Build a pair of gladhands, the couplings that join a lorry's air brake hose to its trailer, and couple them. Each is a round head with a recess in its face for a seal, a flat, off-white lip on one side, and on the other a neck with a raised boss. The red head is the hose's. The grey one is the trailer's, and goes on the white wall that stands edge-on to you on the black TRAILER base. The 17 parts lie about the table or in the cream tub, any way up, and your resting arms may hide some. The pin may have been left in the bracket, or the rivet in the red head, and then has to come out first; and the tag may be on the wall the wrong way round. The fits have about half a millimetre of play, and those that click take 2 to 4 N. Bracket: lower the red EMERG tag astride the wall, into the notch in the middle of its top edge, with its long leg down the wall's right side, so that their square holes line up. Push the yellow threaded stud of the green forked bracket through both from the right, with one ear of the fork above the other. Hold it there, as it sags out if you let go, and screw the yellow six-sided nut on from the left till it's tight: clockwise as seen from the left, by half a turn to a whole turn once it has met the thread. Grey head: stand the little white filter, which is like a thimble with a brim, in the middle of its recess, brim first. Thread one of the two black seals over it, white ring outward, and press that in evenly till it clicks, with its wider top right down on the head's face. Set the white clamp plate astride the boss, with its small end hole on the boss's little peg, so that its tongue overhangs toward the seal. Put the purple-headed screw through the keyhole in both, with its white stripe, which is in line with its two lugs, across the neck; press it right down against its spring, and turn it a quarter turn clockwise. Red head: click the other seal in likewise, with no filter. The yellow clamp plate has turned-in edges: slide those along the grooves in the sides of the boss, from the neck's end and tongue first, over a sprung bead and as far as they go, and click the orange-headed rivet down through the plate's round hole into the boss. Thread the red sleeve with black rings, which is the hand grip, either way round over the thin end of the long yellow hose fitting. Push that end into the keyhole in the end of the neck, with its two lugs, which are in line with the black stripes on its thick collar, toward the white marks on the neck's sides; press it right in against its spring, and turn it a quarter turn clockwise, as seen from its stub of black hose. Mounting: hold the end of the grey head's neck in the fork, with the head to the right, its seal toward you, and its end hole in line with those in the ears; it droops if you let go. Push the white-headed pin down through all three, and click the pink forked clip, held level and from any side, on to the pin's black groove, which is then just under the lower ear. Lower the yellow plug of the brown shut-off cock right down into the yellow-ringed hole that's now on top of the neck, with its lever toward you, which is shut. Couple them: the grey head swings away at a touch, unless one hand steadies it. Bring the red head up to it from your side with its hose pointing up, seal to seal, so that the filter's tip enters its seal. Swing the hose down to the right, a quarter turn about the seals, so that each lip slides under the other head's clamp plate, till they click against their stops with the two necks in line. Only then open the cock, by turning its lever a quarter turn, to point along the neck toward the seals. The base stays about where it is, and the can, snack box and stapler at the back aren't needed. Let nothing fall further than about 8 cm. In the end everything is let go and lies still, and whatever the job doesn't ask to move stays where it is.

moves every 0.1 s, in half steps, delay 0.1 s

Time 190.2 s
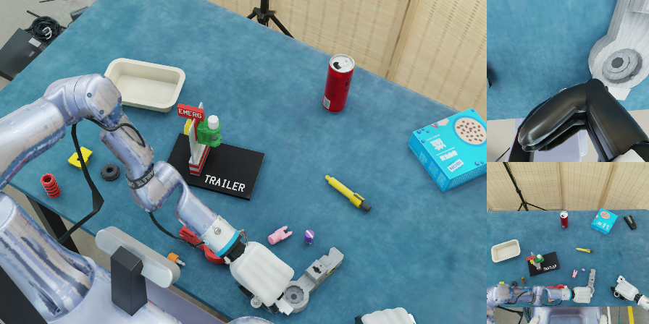C557 R556780329451587488478501597051e553684259 L506780354484597480579501438023e438682399

R498500501500500500492 L499502498497498499494
R498500501500500500460 L500502500500500500486
R500498500500500500462 L500500500500500500489
R500498500500500500464 L500500500500500500494
R500500500500500500465 L500500500500500500494
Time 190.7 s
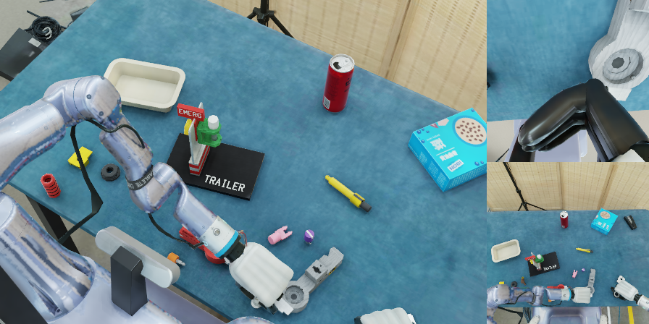C557 R555780329451587488478500597041e553683258 L506780354484597479579500439012e438682399

R500500500500500500465 L500500500500500500494
hold
R500478500 L500476500
R500456500 L500452500
R504432500 L527440502500494500494
R508418498 L548442506500488500494
R510412496 L575466508499486498494
R510412496 L589494511500484500494
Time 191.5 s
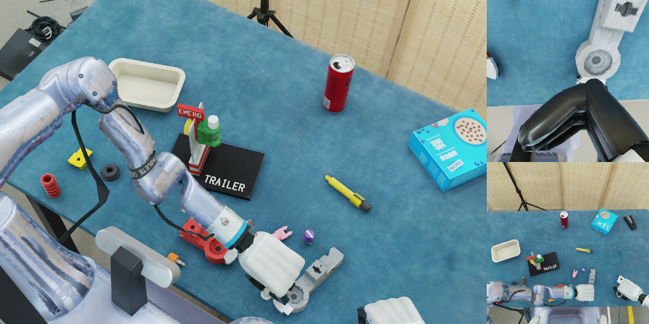C557 R555765329451586488477500597041e554672255 L513769355485596478582500443012e438677401

R508430498 L566518508502488499494e531528469
R508450498 L539528502500494500494e519534474
R503476498e494484490 L514522501
R502490499e495500491 L506506501
hold
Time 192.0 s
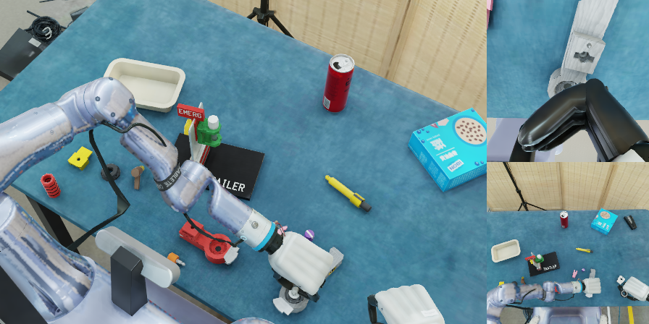C557 R557752328451587488478501598041e553660252 L524773356486596477586500449012e444681395

hold
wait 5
L500502500502500499494
L498504501
L497510499
L500512500
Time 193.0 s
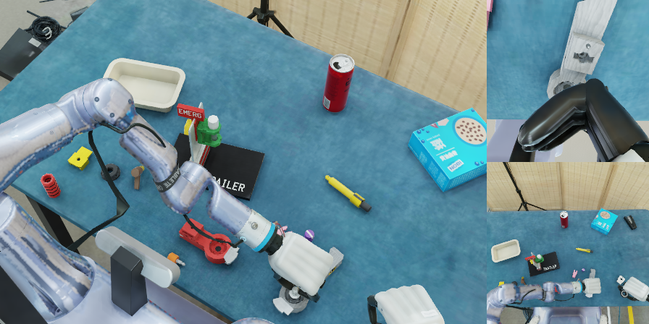C557 R557752328451587488478501598041e553660251 L524773356487597478586500449012e444682395

L499514503
L501512502
L498514501
L498512501
L498508501
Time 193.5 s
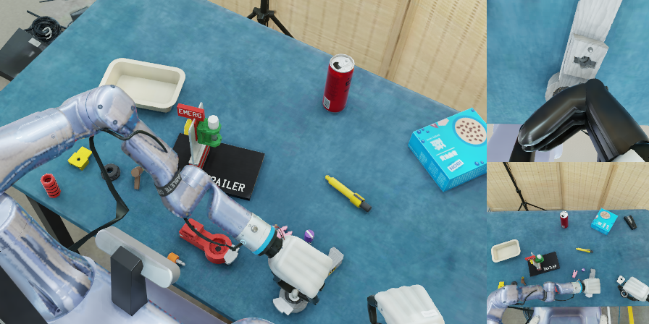C557 R557752328451587488478501598041e553660251 L524776356487597478586500449012e444684394

L499504503
hold
hold
L501500502502500499514
L501498502502500499507
L500496500500500500520
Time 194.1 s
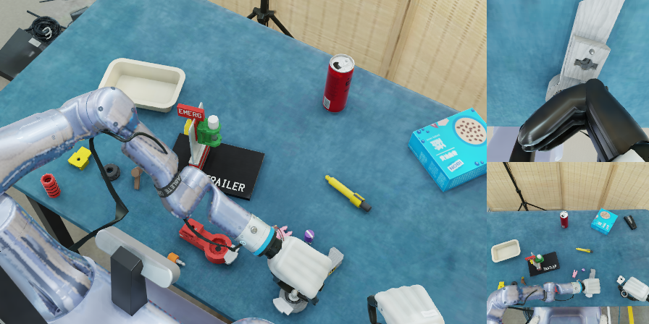C557 R557752328451587488478501598041e553660251 L524777356487597479586500449012e444684394

L500494500500500500519
L501496502502500499511
L501498502502500499505
hold
hold
